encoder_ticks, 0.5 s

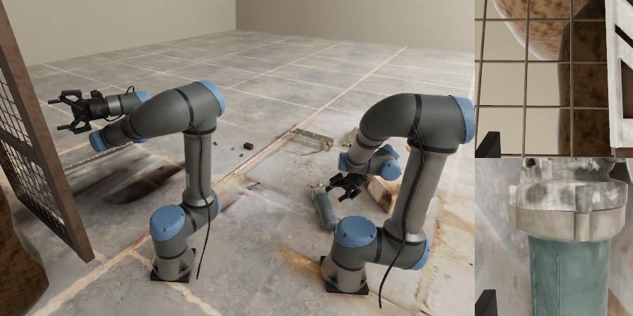R joints -99 -97 -134 -49 130 -21, 365 -329 80, -2 65 -76, 12 -75 -65, 87. L joints -37 -85 -122 27 159 90, 150 698 524, -54 84 0, -1 -1 -100, 87. Camera -706 17 900, 86 6 -51, 8 -100 0
916,942,527,1494,3526,1807,87,1625,1082,658,2359,3859,3069,87

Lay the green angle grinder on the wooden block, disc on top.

947,907,499,1582,3531,1847,88,1625,1082,658,2359,3859,3069,87
